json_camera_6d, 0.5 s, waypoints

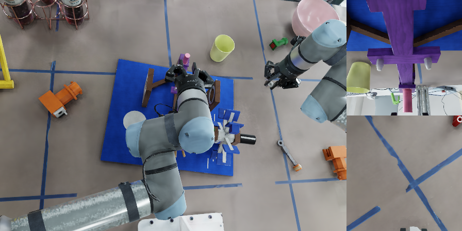R 356 -115 983, -20 33 92, 84 54 0, 23. L 43 -149 803, -3 -64 77, -97 -15 -16, 36. Camera 850, 20 -33 -92
{"right": {"position": [0.356, -0.115, 0.983], "rotation": [0.495, -0.778, 0.387, 0.844, 0.536, -0.003], "gripper": 0.023}, "left": {"position": [0.043, -0.149, 0.803], "rotation": [-0.223, 0.751, 0.622, -0.975, -0.155, -0.162], "gripper": 0.036}}

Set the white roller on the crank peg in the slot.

{"right": {"position": [0.307, -0.113, 0.821], "rotation": [0.669, -0.645, 0.370, 0.719, 0.688, -0.098], "gripper": 0.000}, "left": {"position": [-0.028, -0.146, 0.716], "rotation": [0.149, 0.778, 0.610, -0.981, 0.195, -0.009], "gripper": 0.036}}
